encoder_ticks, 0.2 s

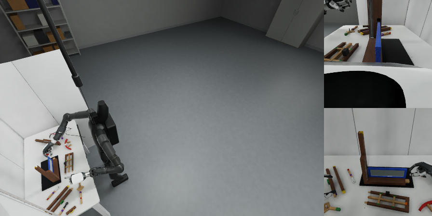R joints -58 -45 90 19 57 1 -18, 569 -141 79, 3 97 -25, 100 -3 0, 20, tips -58 132 172, -53 175 166, -41 122 106, -58 127 97, -85 124 93. L joints 11 39 -13 -25 23 12 22, 404 264 170, 66 -61 -44, 69 26 67, 54, tips -5 114 189, -5 189 182, 5 124 115, 24 130 113, 45 130 116. Camera -29 1224 1692, -37 -59 -72, -84 53 0
1393,1541,3069,2267,2692,2054,1839,20,-58,132,172,-53,175,166,-41,122,106,-58,127,97,-85,124,93,2168,2494,1896,1758,2306,2181,2300,54,-5,114,189,-5,189,182,5,124,115,24,130,113,45,130,116

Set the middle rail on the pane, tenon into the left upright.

1394,1537,3069,2269,2692,2051,1843,27,-58,133,172,-53,174,166,-41,122,106,-58,127,97,-85,124,93,2168,2494,1896,1758,2306,2181,2300,52,-5,114,189,-5,190,182,5,124,115,24,130,113,45,130,116
